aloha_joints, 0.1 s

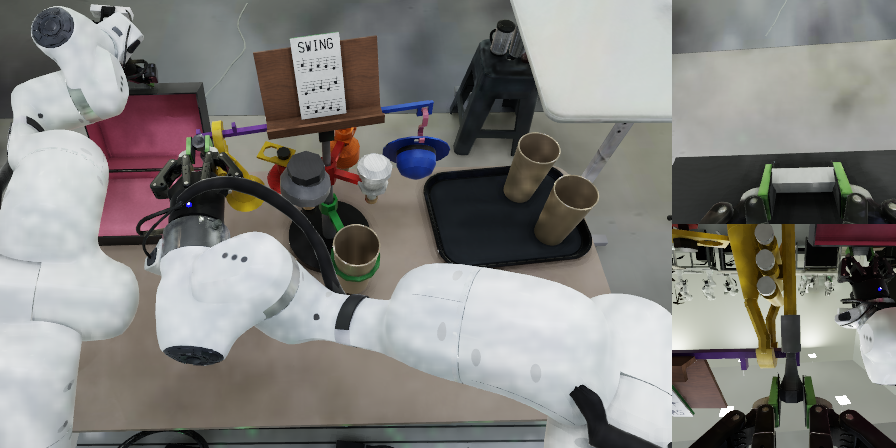R joints 46 19 19 -92 -104 120 -69, 521 200 395, 99 12 -7, -12 99 -3, 23. L joints -20 43 32 -67 -31 139 16, 878 428 211, 57 0 -82, 1 -100 0, 51. Camera -1 -8 982, 54 0 -84, -2 -100 -1
[-0.342, 0.745, 0.566, -1.175, -0.540, 2.418, 0.280, 0.59, 0.804, 0.334, 0.330, -1.607, -1.823, 2.098, -1.204, 0.27]

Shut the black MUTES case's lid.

[-0.360, 0.708, 0.571, -1.228, -0.531, 2.434, 0.285, 0.12, 0.806, 0.334, 0.329, -1.607, -1.824, 2.097, -1.204, 0.50]
